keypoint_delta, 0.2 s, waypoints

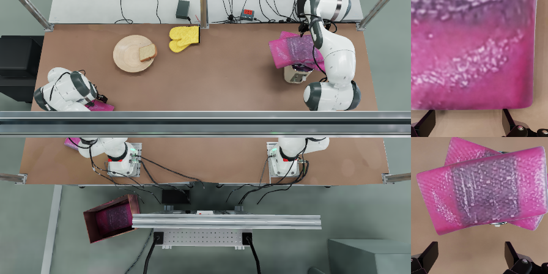R 571 1185 878, 0 100 -6, 100 -1 -5, 89. L -736 1608 680, 0 100 0, -95 0 30, 89. Camera 2358, 0 97 25, 100 0 0

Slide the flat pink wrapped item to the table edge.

R500500500 L488500453502501498503499501
